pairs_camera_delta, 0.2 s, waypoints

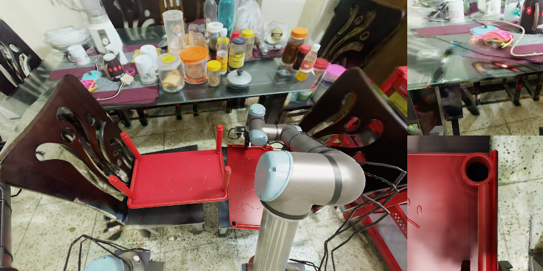R 264 66 1045, 4 60 80, 7 -80 60, 30. L -686 11 611, 7 -37 92, 100 4 -5, 87. Camera 909, -3 -60 -80

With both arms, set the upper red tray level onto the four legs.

R: position x=+0 y=+0 z=+0 grip=-2
